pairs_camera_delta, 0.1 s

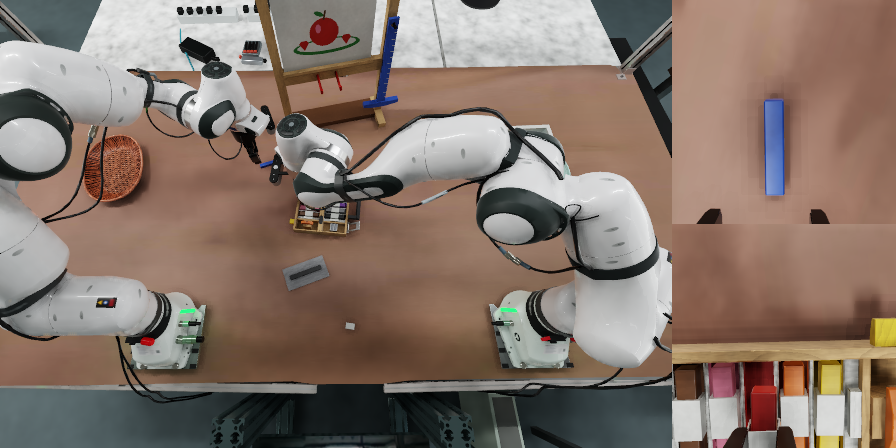R -86 -96 962, 2 33 94, 9 -94 33, 17. L -280 -240 1017, 2 36 93, 33 88 -35, 47. Camera 928, -1 -36 -93

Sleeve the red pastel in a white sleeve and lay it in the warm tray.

R: position x=-2 y=+5 z=+4 rotation rx=-1.7 ry=+0.0 rz=+0.6 grip=-17 | L: position x=+0 y=+0 z=+0 rotation rx=-0.2 ry=-0.1 rz=+0.0 grip=-1
